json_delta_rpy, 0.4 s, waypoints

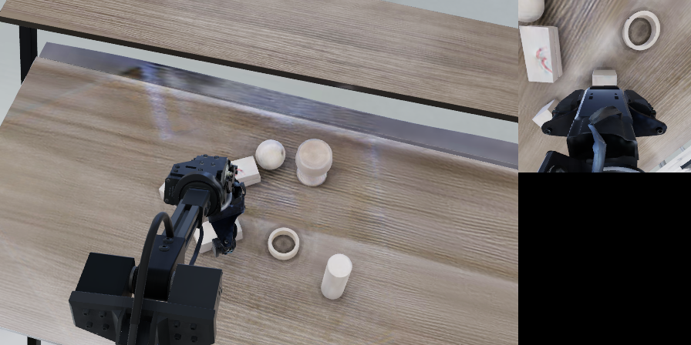R 302 38 33, -2 0 -100, -82 -57 1, 51. Camera -8 -99 852, 44 11 -89, 24 -97 0

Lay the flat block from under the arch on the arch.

{"arm": {"position": {"x": 26.2, "y": -2.2, "z": 45.8}, "rotation": {"roll": 0.0, "pitch": -1.4, "yaw": 0.0}, "grip": 1.00}}
